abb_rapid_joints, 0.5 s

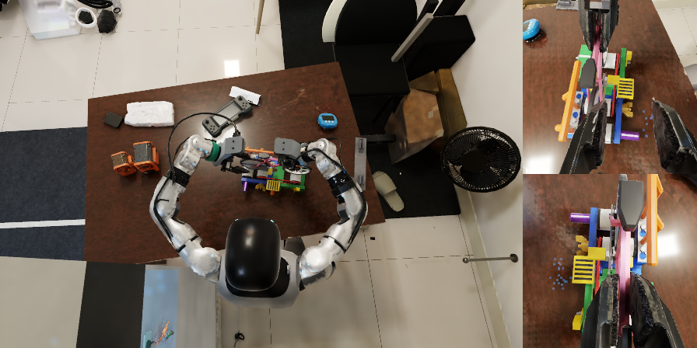R joints -82 -52 50 17 33 35 70, 342 -65 181, 8 66 -75, 99 -13 -1, 8. L joints -101 63 -78 21 -62 17 -76, 308 48 228, -10 -80 -59, -99 13 -1, 41. Camera 1 -12 1078, 31 2 -95, 1 -100 -1
T_ROB_R: MoveAbsJ [-82.1,-52.0,49.6,16.9,33.5,35.1,70.3], vmax, fine, tool0;
T_ROB_R: g_MoveTo 7.9;
T_ROB_L: MoveAbsJ [-100.7,62.6,-78.1,21.5,-61.9,17.4,-76.2], vmax, fine, tool0;
T_ROB_L: g_MoveTo 41.3;

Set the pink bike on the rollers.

T_ROB_R: MoveAbsJ [-81.7,-51.6,50.0,17.3,33.5,35.4,70.2], vmax, fine, tool0;
T_ROB_R: g_MoveTo 0.0;
T_ROB_L: g_MoveTo 40.2;
